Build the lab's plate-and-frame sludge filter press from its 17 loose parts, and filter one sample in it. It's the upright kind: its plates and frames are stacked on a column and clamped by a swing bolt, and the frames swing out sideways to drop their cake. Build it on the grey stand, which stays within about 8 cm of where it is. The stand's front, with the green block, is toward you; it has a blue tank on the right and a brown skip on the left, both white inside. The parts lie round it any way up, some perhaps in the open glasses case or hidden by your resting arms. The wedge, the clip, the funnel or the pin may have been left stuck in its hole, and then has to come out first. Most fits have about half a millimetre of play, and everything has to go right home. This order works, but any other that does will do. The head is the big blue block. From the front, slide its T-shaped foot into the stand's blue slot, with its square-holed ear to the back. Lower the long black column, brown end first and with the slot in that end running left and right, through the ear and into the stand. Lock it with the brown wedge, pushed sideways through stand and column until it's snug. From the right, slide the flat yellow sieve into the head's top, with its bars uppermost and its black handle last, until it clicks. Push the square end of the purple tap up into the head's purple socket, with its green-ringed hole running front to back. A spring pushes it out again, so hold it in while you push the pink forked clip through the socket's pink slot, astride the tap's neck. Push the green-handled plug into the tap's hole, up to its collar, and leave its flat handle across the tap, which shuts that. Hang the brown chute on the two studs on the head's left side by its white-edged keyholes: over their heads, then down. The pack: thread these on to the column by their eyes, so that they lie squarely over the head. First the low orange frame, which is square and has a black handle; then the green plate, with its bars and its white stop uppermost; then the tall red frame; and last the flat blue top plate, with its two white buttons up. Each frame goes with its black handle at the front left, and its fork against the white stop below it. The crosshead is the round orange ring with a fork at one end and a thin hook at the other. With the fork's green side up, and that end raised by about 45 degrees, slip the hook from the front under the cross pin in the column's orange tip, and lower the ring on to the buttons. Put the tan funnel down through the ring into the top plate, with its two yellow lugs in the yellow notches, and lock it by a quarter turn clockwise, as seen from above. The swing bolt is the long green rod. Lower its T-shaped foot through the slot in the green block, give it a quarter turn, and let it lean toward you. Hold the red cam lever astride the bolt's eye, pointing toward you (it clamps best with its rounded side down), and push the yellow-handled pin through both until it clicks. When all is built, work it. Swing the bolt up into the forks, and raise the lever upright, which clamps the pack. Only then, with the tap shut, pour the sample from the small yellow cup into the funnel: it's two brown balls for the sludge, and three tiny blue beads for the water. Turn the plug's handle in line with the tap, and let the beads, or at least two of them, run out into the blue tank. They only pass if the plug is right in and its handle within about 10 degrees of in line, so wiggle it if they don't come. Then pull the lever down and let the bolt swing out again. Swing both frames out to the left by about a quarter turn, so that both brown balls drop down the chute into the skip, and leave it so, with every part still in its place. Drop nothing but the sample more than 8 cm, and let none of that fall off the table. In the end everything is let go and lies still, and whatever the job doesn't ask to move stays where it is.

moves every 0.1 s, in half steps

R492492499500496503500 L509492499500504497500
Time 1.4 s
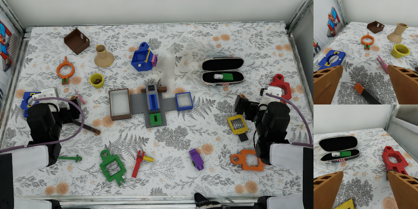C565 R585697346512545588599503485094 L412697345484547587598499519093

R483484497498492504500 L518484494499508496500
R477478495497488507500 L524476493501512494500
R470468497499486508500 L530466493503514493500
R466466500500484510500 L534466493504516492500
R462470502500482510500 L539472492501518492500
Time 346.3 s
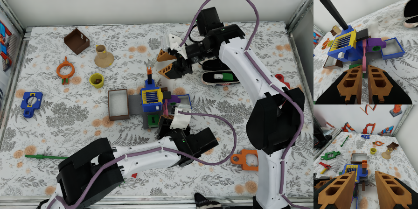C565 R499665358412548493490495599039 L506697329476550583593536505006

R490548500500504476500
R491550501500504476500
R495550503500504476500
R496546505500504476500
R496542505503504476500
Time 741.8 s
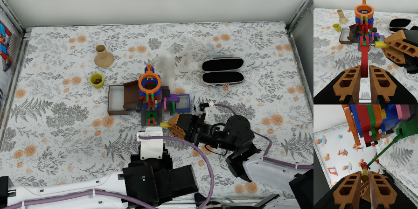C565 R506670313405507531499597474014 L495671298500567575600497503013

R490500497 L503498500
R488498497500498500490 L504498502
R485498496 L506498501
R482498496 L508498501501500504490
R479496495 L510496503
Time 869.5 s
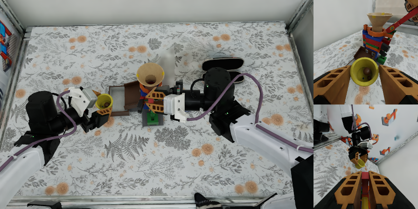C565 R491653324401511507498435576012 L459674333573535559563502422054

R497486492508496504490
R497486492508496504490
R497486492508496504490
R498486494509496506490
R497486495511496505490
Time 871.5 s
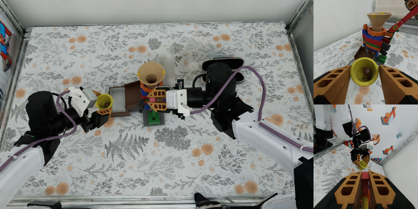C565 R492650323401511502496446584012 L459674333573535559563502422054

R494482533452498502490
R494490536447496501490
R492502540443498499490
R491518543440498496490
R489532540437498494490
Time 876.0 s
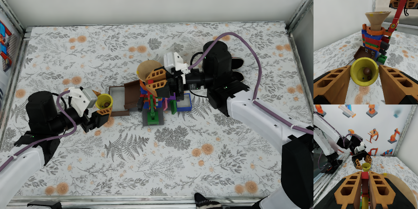C565 R491648333401510495495499600012 L459674333573535559563502422054

R500514500
R500514500
R500514500
R500514500
R500512500
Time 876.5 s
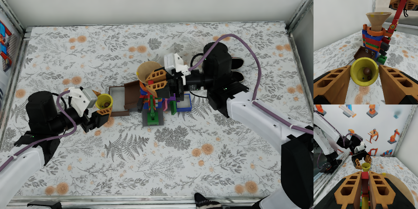C565 R491649332401510495495498600012 L459674333573535559563502422054

R500510500
hold
hold
R500502500497500500514
hold
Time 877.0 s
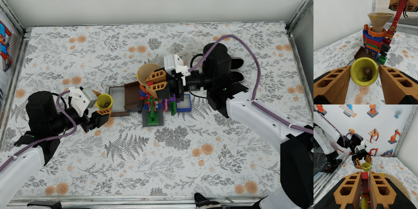C565 R491647333400508495494493600019 L459674333573535559563502422054

hold
R501526494479500491491
R503540493471500487491
R503540493471500487494
R503540493471500487500
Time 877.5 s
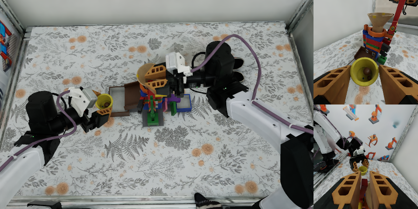C565 R490644333400505496495485599016 L459674333573535559563502422054

R503540493471500487500
R503538493472500488500
R503534493475500489500
R503530493479500491500
R502526496481500491500
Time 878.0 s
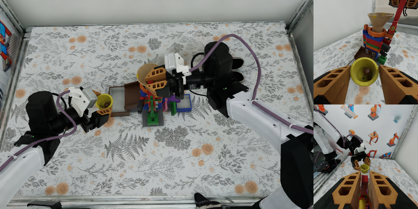C565 R491647333400508495494492600016 L459674333573535559563502422054

R502520496487500495500
R500514497489500495500
R500508497
R502506499
hold
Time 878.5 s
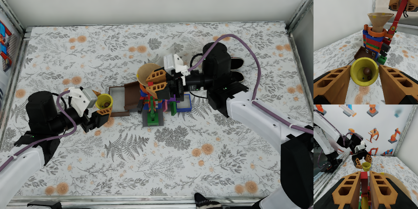C565 R491649332401511495494498600016 L459674333573535559563502422054

hold
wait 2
R500498500501500502508
R500498500501500502508
R500498500501500502505
hold
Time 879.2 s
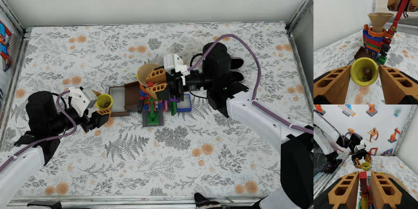C565 R491649333401511495495499600023 L459674333573535559563502422054

hold
hold
hold
hold
hold
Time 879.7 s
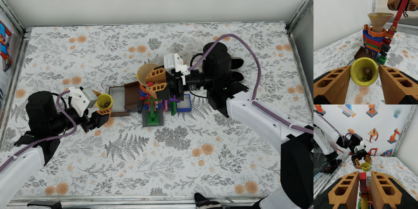C565 R491648333401510495495498600023 L459674333573535559563502422054

hold
R500504497
R500504497
hold
hold
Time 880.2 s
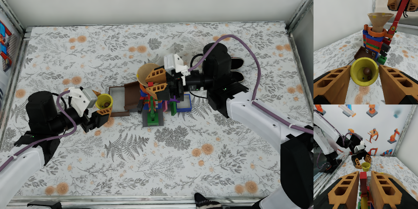C565 R491649333401510495495498600023 L459674333573535559563502422054

hold
R506500498500500500507
R512500496500500500507
R522498497
R530492498
R532492497
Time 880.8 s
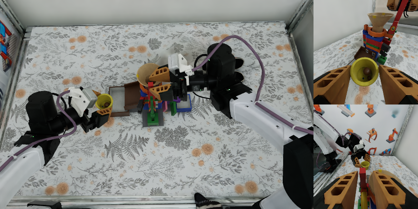C565 R493649333401510497497498600029 L459674333573535559563502422054

R530494493
R526500489499494498500
R526504489499492498500
R525506487496492498500
R523506488496494498500
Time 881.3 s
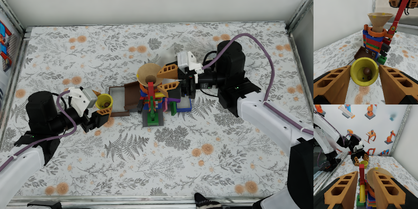C565 R499647334400509499498496600029 L459674333573535559563502422054

R521508488495494496500
R520506486496494498500
R521506488494492499500
R521504488494492499500
R515506487494494499500
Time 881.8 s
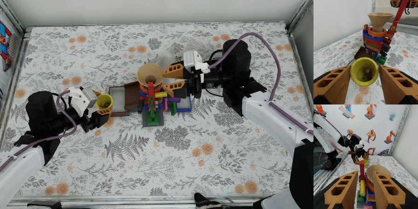C565 R503647334400510499498496600029 L459674333573535559563502422054

R510506486494494499500
R504504485496494498500
R503506488496494498500
R503506488496494498500
R503504490496494498500
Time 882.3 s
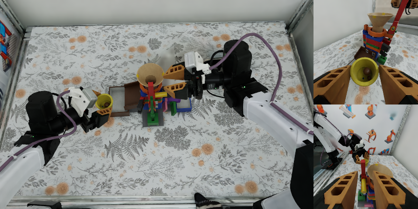C565 R503648333401510498497497600029 L459674333573535559563502422054

R503502490497494500500
R501498494
R502494499
R500494500
R500494503
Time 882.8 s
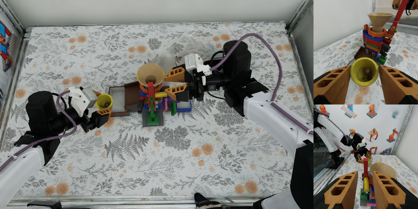C565 R504648332401511495495499600029 L459674333573535559563502422054

R500494503
R500494503
R500494503
R500494503
R500494503
R500496503
hold
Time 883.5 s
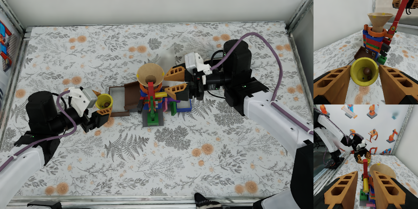C565 R503648332401510495495498600029 L459674333573535559563502422054

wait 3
R511500502500502500500 L504482502500498500490
R525500504 L507464507497496500490
R537498503500504500500 L510446510496496498490
R539500499 L510430515496494498490
R531504495497504500500 L508434511494494499490
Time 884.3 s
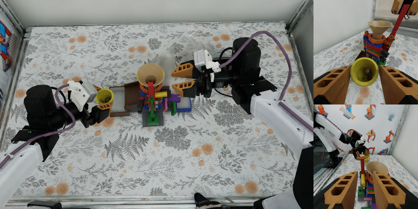C565 R509646335400510499498496600029 L461667335573535559563501422054

R521512495494508499500 L507448507492492499490
R517518496493510500500 L505458504490492500490
R515526497490514500500 L504462502490492500490
R515526504492516499500 L503456505490492500490
R517524510494520499500 L506452505493492500490
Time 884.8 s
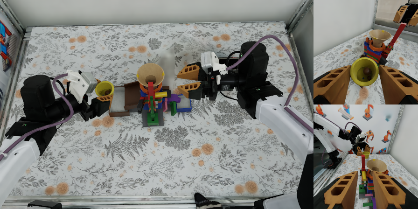C565 R513647334400509503503497600029 L462660337572536559564498423054

R517522513496522498500 L506452505492492499490
R515524514494524499500 L509454506492492499490
R512524516494524499500 L509456506490490500490
R513524518494524499500 L510456507490490500490
R513522518494526499500 L509460509489490498490
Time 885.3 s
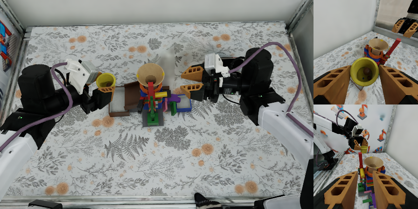C565 R515648335401509512512499599029 L465651338571537560566495425054

R516522518497526500500 L507464510487488499490
R516524518497528500500 L512470513483486497490
R520524520496530501500 L520474518479484498490
R521526522496532501500 L522478521476482497490
R522524524496534501500 L522480524475482496490
